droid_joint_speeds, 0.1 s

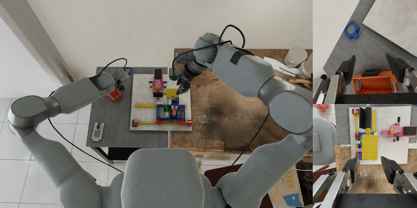R joints -94 -71 58 94 85 -22 -56, 468 -76 319, 3 23 -97, 100 -3 3, 45. L joints -39 -48 98 -88 -78 33 -2, 634 216 75, 49 -9 -87, -73 -59 -35, 58. Camera -7 4 1229, 40 2 -91, 1 -100 -1

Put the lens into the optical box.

[0.00, 0.00, 0.00, 0.00, 0.00, 0.00, 0.00, 0.55, 0.18, 0.05, 0.02, 0.08, -0.80, -0.60, -0.53, 0.43]
